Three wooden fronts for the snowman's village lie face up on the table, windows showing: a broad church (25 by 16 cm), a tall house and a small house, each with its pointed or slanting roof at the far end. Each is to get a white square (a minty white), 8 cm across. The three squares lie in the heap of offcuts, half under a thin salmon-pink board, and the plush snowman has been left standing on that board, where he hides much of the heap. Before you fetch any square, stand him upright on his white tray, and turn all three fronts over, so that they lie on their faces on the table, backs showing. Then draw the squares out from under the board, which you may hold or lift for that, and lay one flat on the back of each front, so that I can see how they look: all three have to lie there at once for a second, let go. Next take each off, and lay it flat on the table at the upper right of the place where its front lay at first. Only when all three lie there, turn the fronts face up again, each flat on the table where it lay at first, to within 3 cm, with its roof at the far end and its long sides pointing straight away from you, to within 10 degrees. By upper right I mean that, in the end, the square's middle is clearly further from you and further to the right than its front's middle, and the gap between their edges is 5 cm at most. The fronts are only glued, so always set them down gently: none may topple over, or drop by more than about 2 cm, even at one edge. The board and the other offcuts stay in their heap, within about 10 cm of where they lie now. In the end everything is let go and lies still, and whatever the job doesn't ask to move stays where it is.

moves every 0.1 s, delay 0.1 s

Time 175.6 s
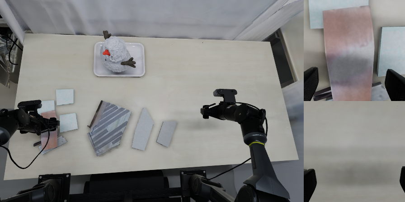C573 R596685290499597526600500504098 L415708272500600502600500503082

L527493511504556498505
L529496512504559498507
L529497513504560498505
L529499513504559498507
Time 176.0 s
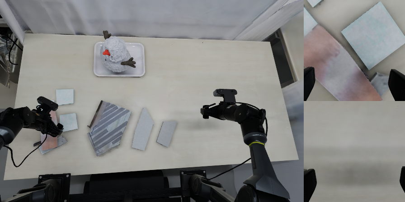C573 R596685290499597526600500504098 L423706275504600504582499443091

L528502511503558498505
L524505508502546498505
L519506506501536498500
L512505504500519498500
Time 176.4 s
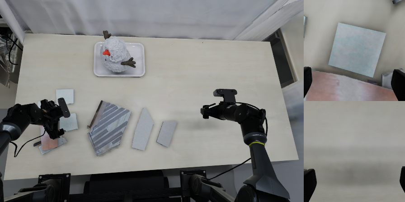C573 R596685290499597526600500504098 L431706279509599505531502405098

L508503503499509499500
L506502502
L505502502
L504502501
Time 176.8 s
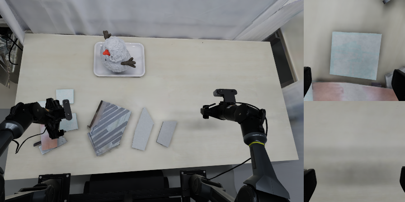C573 R596685290499597526600500504098 L432706279510599505524502403098

L503502501
L503501500
L502501500
hold
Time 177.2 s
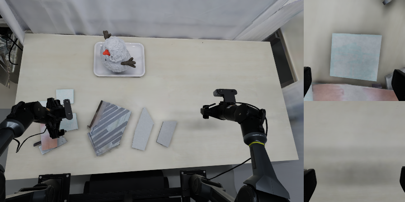C573 R596685290499597526600500504098 L432707279510599504523501403098

hold
hold
hold
L503508500
L505516499
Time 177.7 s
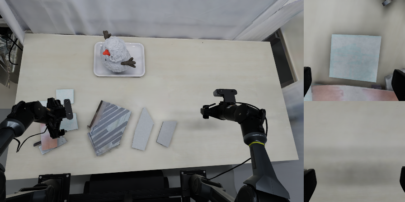C573 R596685290499597526600500504098 L433707279510599503523501403098

L506528500
L506536500
L504530500
L501522500
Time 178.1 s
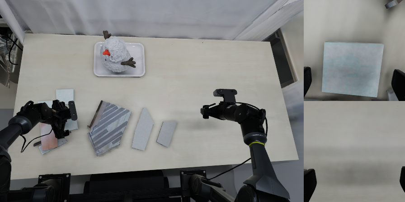C573 R596685290499597526600500504098 L435715279511599502524499403098

L500511501502501500495
L499506500502501500495
L499503499
L498502499
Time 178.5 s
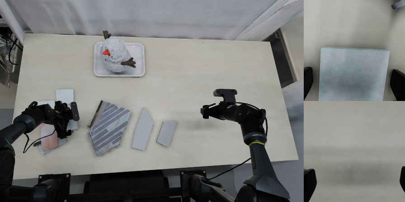C573 R596685290499597526600500504098 L436719280511599503524500403094

L498502498
L498502498
L498501499500501501491
L499501500500500500491
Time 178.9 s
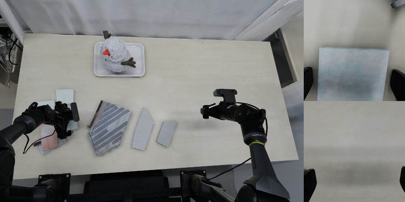C573 R596685290499597526600500504098 L435719279511599503523500403092

hold
hold
hold
hold
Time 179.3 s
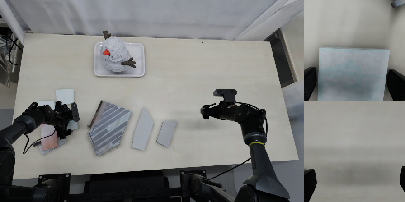C573 R596685290499597526600500504098 L435720279511599503523501403086

L500500499500500500460
L500500500500500500460
L500500500500500500460
L500500500500500500460
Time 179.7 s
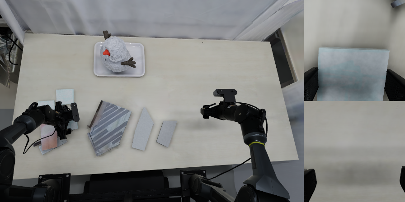C573 R596685290499597526600500504098 L435720279511599503523500403078

L500500500500500500460
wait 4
L501493500
L501486499
L510470499500502500490
L519455497500504500490
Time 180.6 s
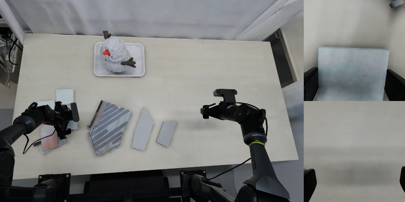C573 R596685290499597526600500504098 L436718279511599503523500403078

L539450495501507500490
L554452492501509500490
L567466489500512500490
L574477488500513500490
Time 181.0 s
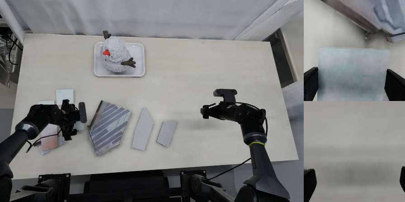C573 R596685290499597526600500504098 L449705277512599502514501401078

L577486488500513501490
L579491488500513501490
L579495488500513501490
L579496487500513501490
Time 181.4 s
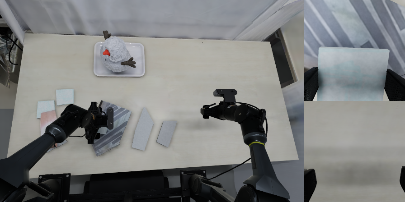C573 R596685290499597526600500504098 L475701273512599500497501400078

L579496487500513500490
L579496487500514500490
L575503488500513501490
L572508488500513501490
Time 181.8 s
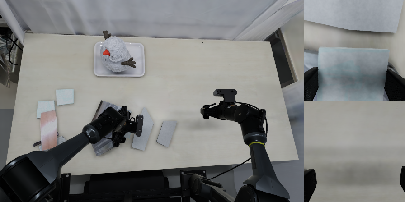C573 R596685290499597526600500504098 L502701270512599498480500402078

L553519491501509501490
L537526494501506501490
L519526498501503501490
L511522502
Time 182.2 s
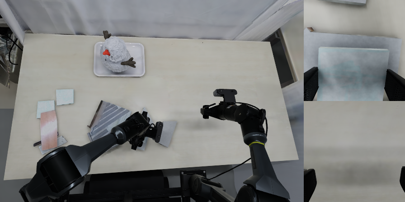C573 R596685290499597526600500504098 L518709266509599495470498405078

L507513505
L506506504
L505501503
L504500502
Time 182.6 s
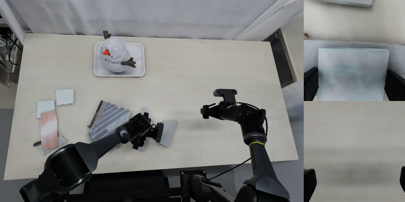C573 R596685290499597526600500504098 L520715266509599496470499405078

L503500501
L503500501
L503500501
L502499501
L502499501
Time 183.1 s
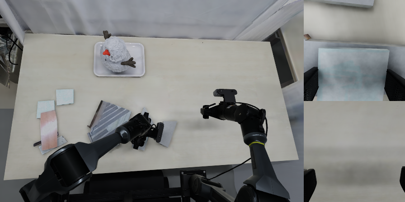C573 R596685290499597526600500504098 L520715267510599496469499405078

hold
hold
hold
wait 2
L500499500500500500514
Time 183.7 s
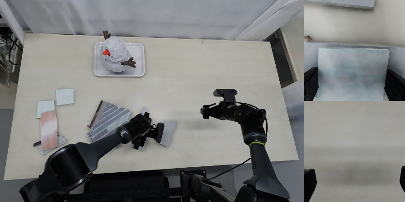C573 R596685290499597526600500504098 L521715267510599497469500405078

L500498500
L499498500500500500519
L499497500500500500509
L499493500
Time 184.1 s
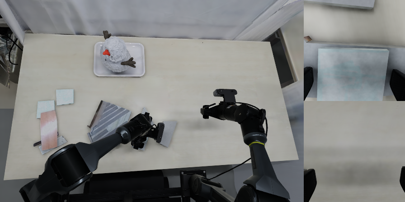C573 R596685290499597526600500504098 L521715267510599497469500405096

L499488500
L495477502500499499500
L490467504
L473463512500496498500
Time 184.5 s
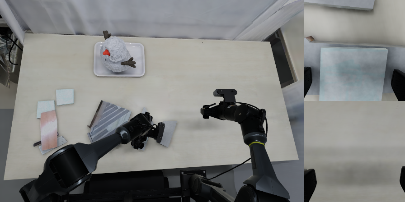C573 R596685290499597526600500504098 L521712267511599497468501405097

L456466519499493498500
L440476526499491498500
L432484527498491497500
L430491528498491496500
